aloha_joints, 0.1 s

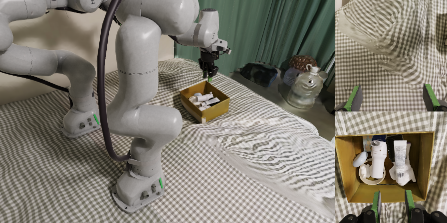R joints 40 3 -23 -126 -3 134 35, 544 -105 230, 13 -3 -99, -25 -97 -1, 38. L joints 4 -63 5 -160 2 127 11, 355 310 414, 51 1 -86, -4 -100 -4, 87. Camera -293 -703 808, 53 58 -63, 74 -68 -1
[0.074, -1.104, 0.084, -2.793, 0.028, 2.214, 0.185, 1.00, 0.699, 0.046, -0.402, -2.192, -0.061, 2.339, 0.603, 0.43]

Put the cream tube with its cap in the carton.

[0.074, -1.104, 0.084, -2.793, 0.028, 2.214, 0.185, 1.00, 0.698, 0.078, -0.399, -2.165, -0.050, 2.334, 0.596, 0.44]
